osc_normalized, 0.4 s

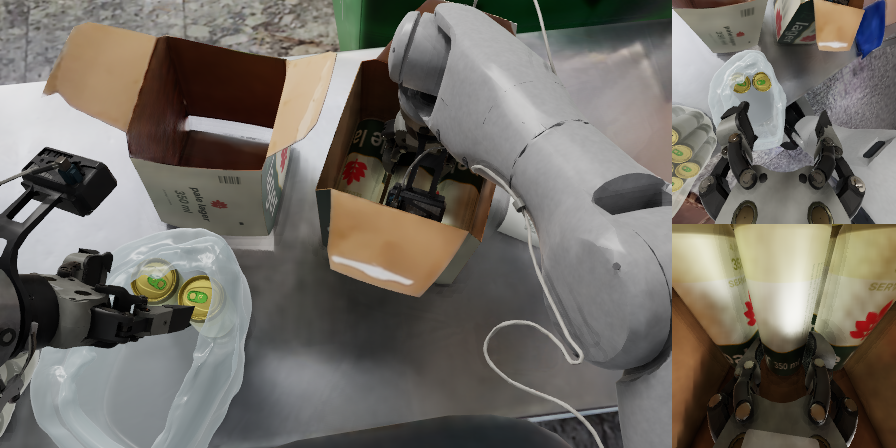R 555 -150 99, -1 0 -100, 42 91 -1, 57. L 346 159 332, 24 -49 -84, -48 -81 34, 85. Camera 180 7 912, 35 -4 -94, -12 -99 0

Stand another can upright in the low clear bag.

[0.001, 0.000, -0.001, 0.000, 0.000, 0.000, 0.47, 0.000, 0.000, 0.000, 0.000, 0.000, 0.000, -0.42]
